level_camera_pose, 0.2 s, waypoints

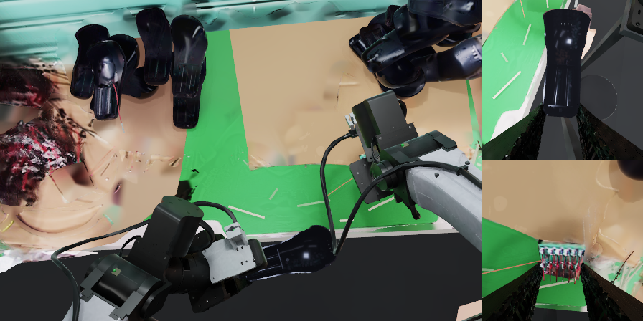R 157 823 283, 6 95 30, 93 -16 33, 54. L -77 805 126, 58 81 13, 31 -6 -95, 44. Camera 850, -9 93 36, 100 9 0
R539706321506595530593484533054 L481701281558581513531494405044

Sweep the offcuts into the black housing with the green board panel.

R539703322505589545593479532014 L491698283559578523536500407000
